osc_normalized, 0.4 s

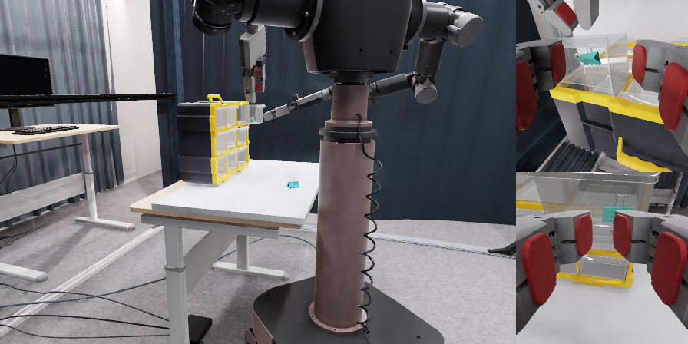R 576 -19 244, 53 77 -35, 82 -57 -1, 26. L 524 55 340, 44 -26 -86, -50 73 -47, 72. Camera -808 679 355, 88 -42 -23, -43 -90 0

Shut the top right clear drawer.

[0.096, 0.119, -0.005, 0.000, 0.000, 0.000, 0.52, -0.139, 0.041, -0.027, 0.028, 0.019, -0.078, -0.35]
